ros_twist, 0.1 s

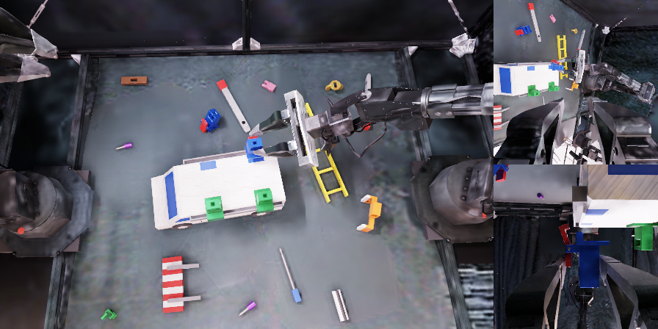R 93 -7 160, -10 86 -49, -99 -14 -3, 30. L 69 250 475, 26 -71 -66, 16 -64 75, 27. Camera -188 29 822, 34 -2 -94, -3 -100 1

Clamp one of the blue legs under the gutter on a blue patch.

right_twist: {linear: {x: 0.001, y: 0.003, z: -0.005}, angular: {x: 0.00, y: 0.00, z: 0.00}}
right_gripper: {position: 0.000}
left_twist: {linear: {x: 0.000, y: 0.000, z: 0.000}, angular: {x: 0.00, y: 0.00, z: 0.00}}
left_gripper: {position: 0.027}
